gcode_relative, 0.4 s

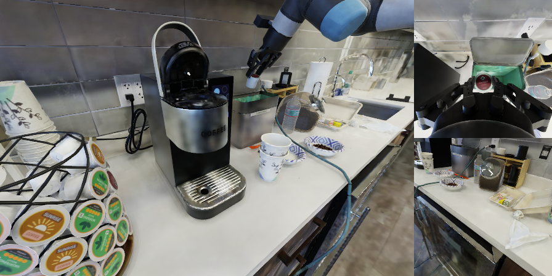R 796 94 320, 55 0 -83, 0 -100 0, 43. Camera 343 615 397, 73 -49 -47, -56 -83 0

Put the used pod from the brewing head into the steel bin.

G91 G1 X15.6 Y-34.6 Z-20.8 A0.1 B-0.4 C-1.2 S25.4
